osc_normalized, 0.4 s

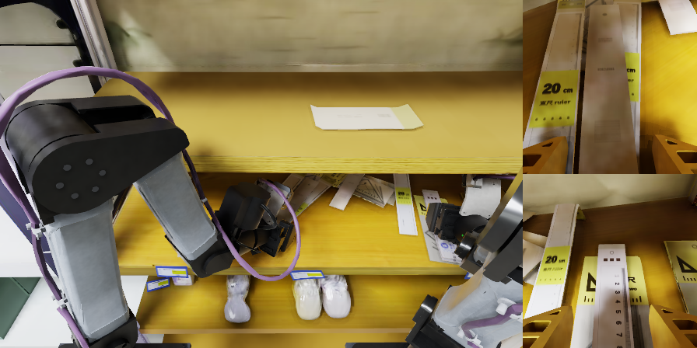R 265 -372 62, 89 -16 -43, -18 -98 -1, 45. L 280 -24 16, 70 -50 -52, -58 -81 -1, 51. Camera -155 6 526, 76 1 -65, 0 -100 -1

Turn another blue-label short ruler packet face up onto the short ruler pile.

[-0.001, 0.000, -0.004, 0.000, 0.000, 0.000, 0.02, 0.005, 0.008, 0.002, 0.000, 0.000, 0.000, -0.07]
